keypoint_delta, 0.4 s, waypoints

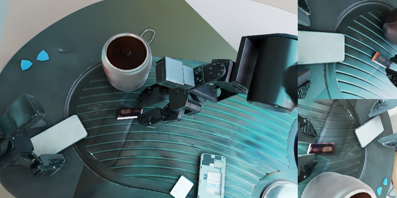R 16 689 251, -67 74 -2, -3 0 100, 22. L -187 705 180, 42 87 27, 54 0 -84, 82. Camera 708, 5 92 38, 100 -5 0

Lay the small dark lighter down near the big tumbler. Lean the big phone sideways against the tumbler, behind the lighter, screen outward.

R500500500500501485500501516 L501502501476501537525501461
